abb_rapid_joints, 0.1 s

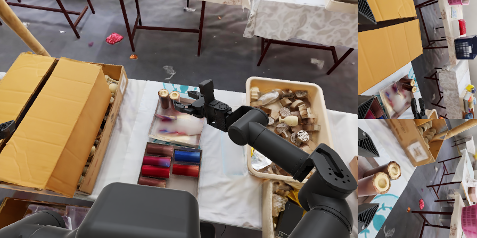R joints -69 -40 88 -91 -80 14 -1, 583 32 153, 50 72 -48, 77 -62 -15, 78. L joints 64 49 120 -135 84 76 -42, 266 435 446, 75 -32 -58, -39 -92 1, 108. Camera 99 -52 923, 44 9 -89, 20 -98 0
T_ROB_R: MoveAbsJ [-69.2,-39.8,87.9,-91.1,-79.6,14.3,-0.5], vmax, fine, tool0;
T_ROB_R: g_MoveTo 77.9;
T_ROB_L: MoveAbsJ [64.1,48.9,120.4,-135.4,84.0,75.6,-42.3], vmax, fine, tool0;
T_ROB_L: g_MoveTo 108.0;

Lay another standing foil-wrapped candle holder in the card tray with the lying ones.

T_ROB_R: MoveAbsJ [-69.0,-39.7,90.3,-88.2,-70.6,8.9,6.0], vmax, fine, tool0;
T_ROB_R: g_MoveTo 77.8;
